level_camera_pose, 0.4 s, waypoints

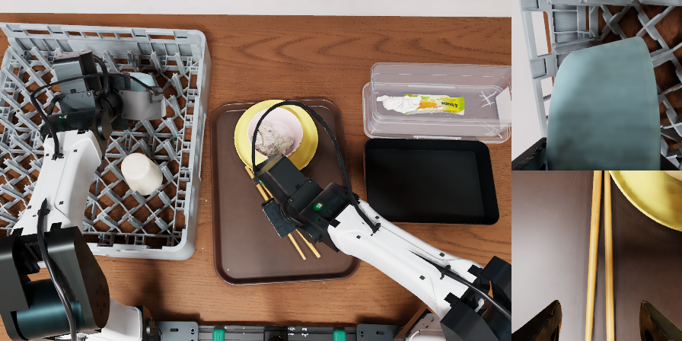R 51 821 209, -21 93 29, 83 1 56, 44. L -260 741 419, 3 72 69, -3 69 -72, 46. Camera 902, 0 95 32, 100 0 0
R513705302479593529583501556044 L435685355503572569497569428046

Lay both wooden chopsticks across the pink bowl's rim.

R515724300483595526582499557044 L436691351503569572496572431000
